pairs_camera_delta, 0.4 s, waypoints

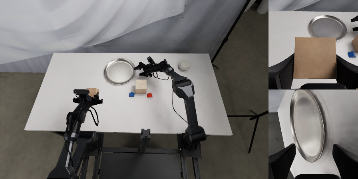R 33 -143 1136, -78 8 62, 56 53 64, 68. L -250 29 860, 7 -45 89, 100 4 -5, 59. Camera 994, -2 -47 -88

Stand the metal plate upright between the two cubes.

R: position x=-28 y=+1 z=+24 rotation rx=+0.0 ry=-0.3 rz=-0.3 grip=-1 | L: rotation rx=+0.0 ry=-0.1 rz=+0.2 grip=-18
